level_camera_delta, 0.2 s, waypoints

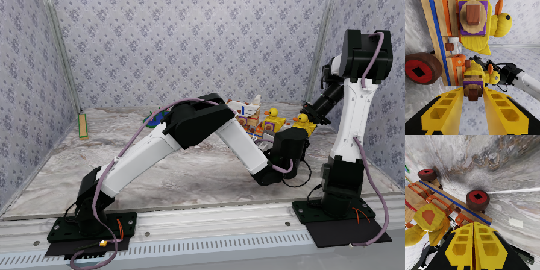R 338 423 763, -63 76 -15, 76 55 -36, 0. L 302 404 688, 44 -1 90, -1 -100 0, 30. Camera 510, 0 50 87, 100 0 0

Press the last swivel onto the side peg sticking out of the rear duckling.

R499497501502500500500 L500500500500500500470
